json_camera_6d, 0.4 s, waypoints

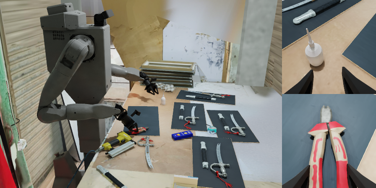R -42 244 1909, 53 65 55, 46 32 -83, 52. L 129 -6 2416, 54 71 -45, -77 20 -61, 43. Camera 914, 0 -94 -34
{"right": {"position": [-0.042, 0.244, 1.909], "rotation": [0.713, -0.690, 0.127, 0.461, 0.324, -0.826], "gripper": 0.052}, "left": {"position": [0.129, -0.006, 2.416], "rotation": [0.338, -0.675, -0.656, -0.770, 0.203, -0.605], "gripper": 0.043}}

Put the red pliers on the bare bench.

{"right": {"position": [0.007, 0.190, 1.941], "rotation": [0.543, -0.792, 0.280, 0.708, 0.252, -0.660], "gripper": 0.011}, "left": {"position": [0.083, -0.003, 2.326], "rotation": [0.222, -0.562, -0.796, -0.934, 0.111, -0.339], "gripper": 0.045}}
